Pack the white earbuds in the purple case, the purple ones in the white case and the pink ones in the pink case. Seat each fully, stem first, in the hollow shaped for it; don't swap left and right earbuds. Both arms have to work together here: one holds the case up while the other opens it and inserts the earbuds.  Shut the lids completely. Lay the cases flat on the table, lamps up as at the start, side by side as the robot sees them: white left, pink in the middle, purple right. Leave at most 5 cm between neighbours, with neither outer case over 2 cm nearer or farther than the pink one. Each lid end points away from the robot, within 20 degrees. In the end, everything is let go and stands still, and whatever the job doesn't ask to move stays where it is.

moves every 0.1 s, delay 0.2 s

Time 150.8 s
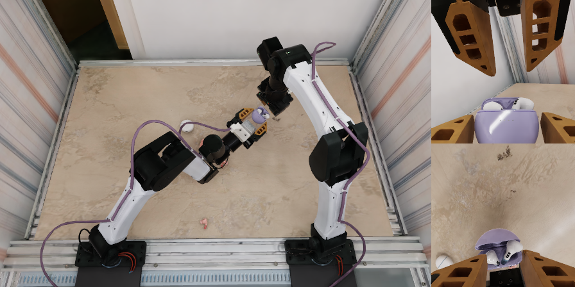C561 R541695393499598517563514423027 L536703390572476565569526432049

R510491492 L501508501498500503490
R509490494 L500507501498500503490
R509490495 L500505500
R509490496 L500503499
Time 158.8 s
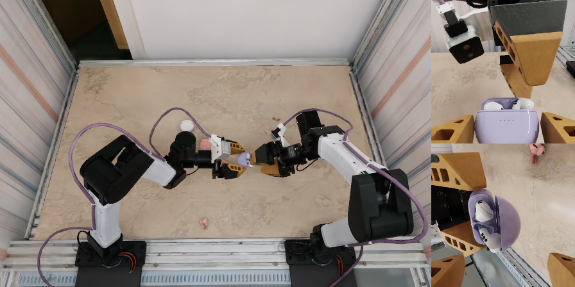C561 R530710347417555492555584498060 L523709354599510504504500400049

R493503502505499506491
R494499504504499505492
R496496504502500505500
R496494503501500504500
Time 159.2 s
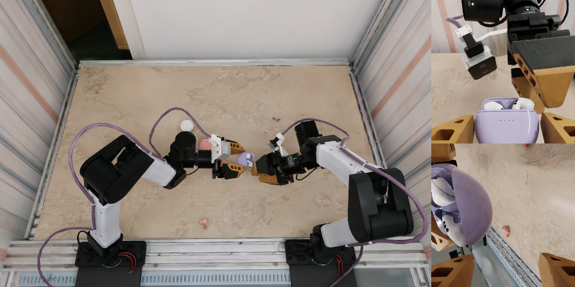C561 R529715343416553491553585500047 L523709354599510504504500400049

R497495502500500504500
R497495501500499504500
R498496500500499503500
R499497500
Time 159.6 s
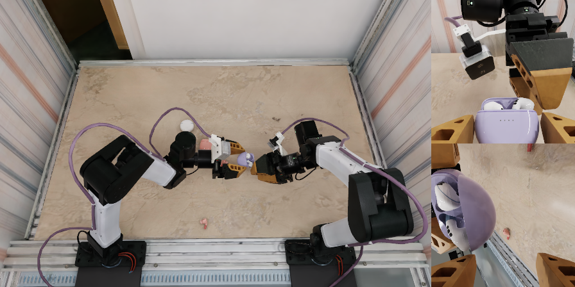C561 R529714344415552492552586501044 L523709354599510504504500400049

hold
hold
hold
hold
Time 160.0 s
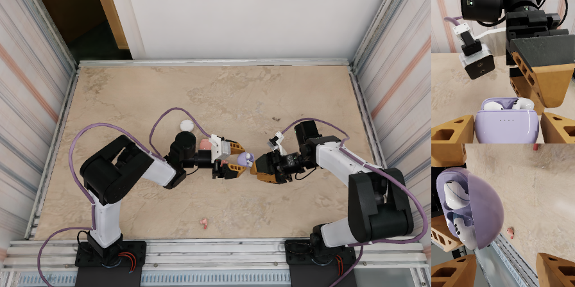C561 R528714344414550491550587501044 L523709354599510504504500400049

R500500505500501499500
R500499508500503499500
R500498509500503499500
R500498510499503499500
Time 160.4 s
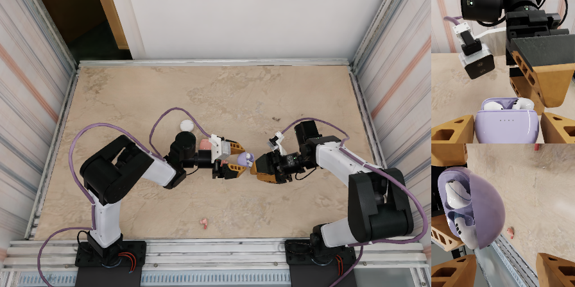C561 R528713344413549491549587502044 L523709354599510504504500400049

R500498510500503498500
R500499511500503498500
R500500509500503498500
R500501508500503498500
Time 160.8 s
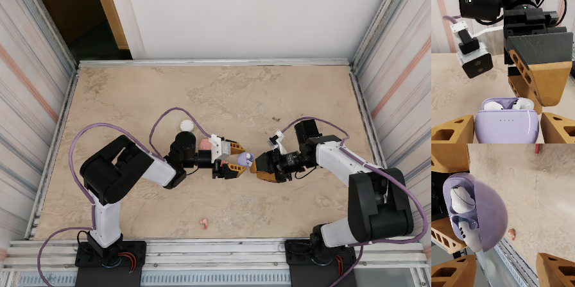C561 R528713345413549492549587501044 L523709354599510504504500400049

R500501507500502498500
R501501507
R501501506
R501501506
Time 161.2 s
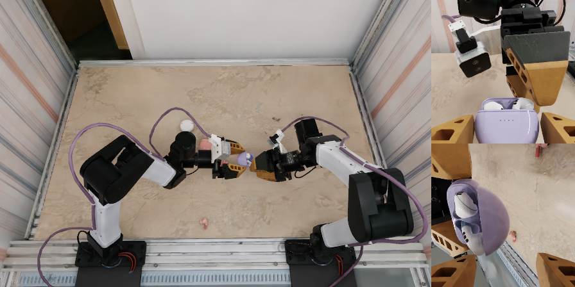C561 R528713346413549493549587500044 L523709354599510504504500400049

R501502505
R501503503
R501502502
R501502502
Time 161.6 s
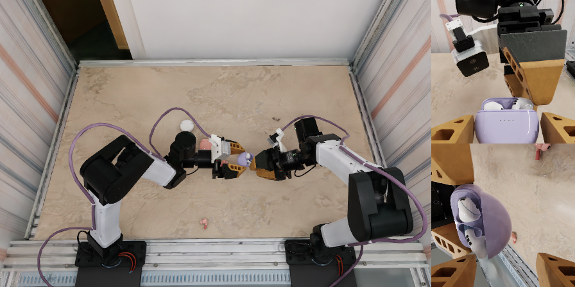C561 R528712347413549493550587500044 L523709354599510504504500400049

R501501501
hold
hold
hold
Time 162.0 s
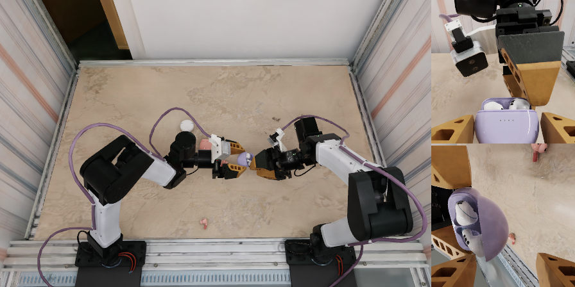C561 R528713347414550494550586499044 L523709354599510504504500400049

hold
R502490503502500501500
R505480506503499502500
R505474513504500502515
R505473515503502501515
R503481513501504501519
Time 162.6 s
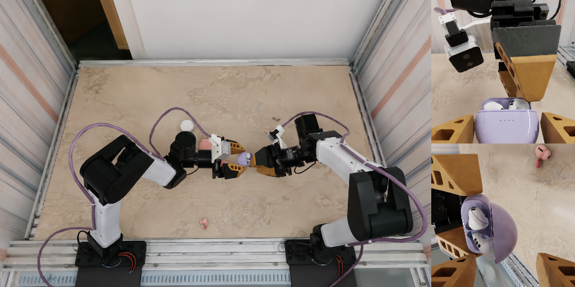C561 R528710350414551496551586503047 L523709354599509504504500400049

R501488512499504500511
R501498503496504500506
R502504496495503500500
R502506494495502500500
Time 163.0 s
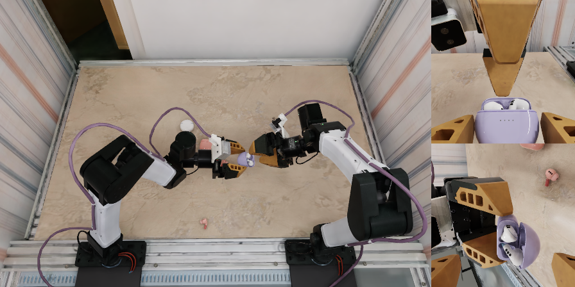C561 R528704355414551500551586505069 L523709354599509504504500400049

R502505494496501500500
R501505494497501501500
R501505494497500501500
R501505494497500501500
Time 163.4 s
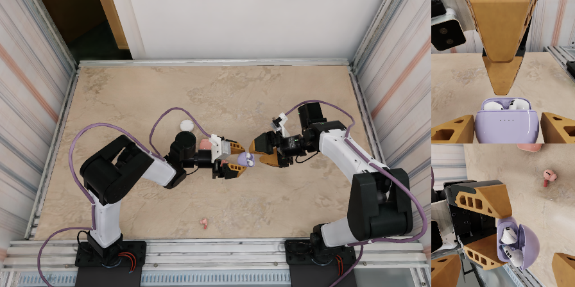C561 R529704355414551500551586502069 L523709354599509504504500400049

R501505494
R501504494
R501502496
R501499498
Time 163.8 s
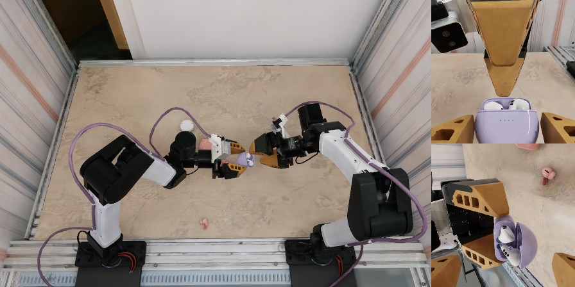C561 R529705355414552500552586501069 L523709354599509504504500400049

hold
R500499499
R500499498
R499499498
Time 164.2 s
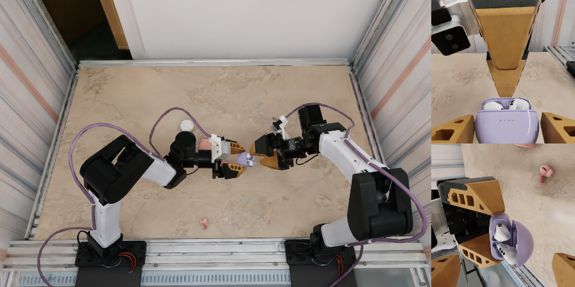C561 R529706354414552499552586500069 L523709354599509504504500400049

R499499498
R500498499
hold
hold
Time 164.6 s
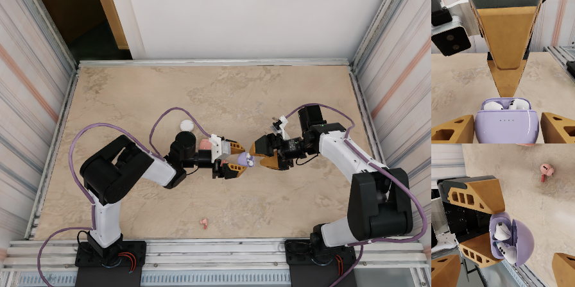C561 R529705354414551499551586500069 L523709354599509504504500400049

R495502501502500499500
R490505501
R487506501502499499500
R484504503503499498500
